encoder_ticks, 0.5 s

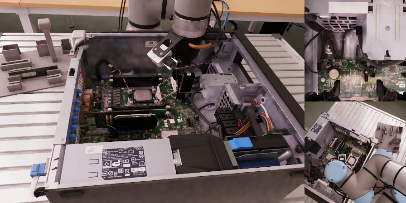R joints 77 -104 145 -132 -90 77, 315 65 53, 0 1 -100, 100 1 0, 68. Camera 771 -91 474, -68 13 -72, 12 99 7
2922,859,3702,551,1029,2919,68

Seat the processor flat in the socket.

2937,885,3674,553,1029,2934,68
